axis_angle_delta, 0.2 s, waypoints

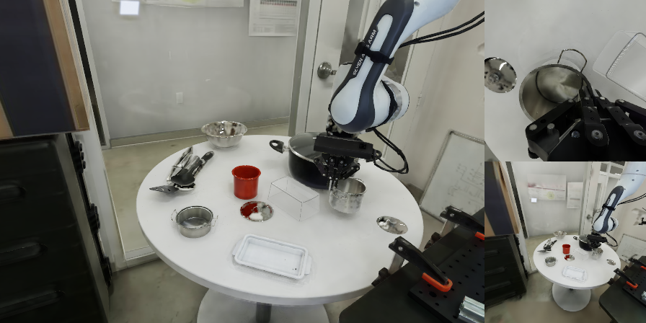R 479 -69 84, 0 0 -100, 82 57 0, 5. Camera 38 552 519, 74 -50 -45, -56 -83 2

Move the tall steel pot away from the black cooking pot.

position: -7.7 5.0 1.0; rotation: 0.15 0.96 0.26 0.3; gripper: 0.0
